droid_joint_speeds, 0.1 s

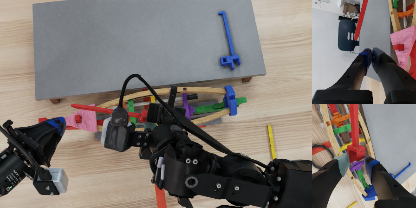R joints 32 20 -66 111 6 5 -72, 277 4 181, 56 16 -81, 82 -28 50, 23. L joints -3 -64 42 88 22 15 -30, 290 165 186, 66 -68 -31, -43 0 -90, 0. Camera 130 14 824, 26 -3 -97, -12 -99 0

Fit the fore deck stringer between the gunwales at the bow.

[-0.05, 0.33, 0.01, 0.22, -0.11, 0.01, 0.08, 0.89, 0.01, -0.01, -0.04, -0.14, -0.23, -0.10, -0.15, 1.00]
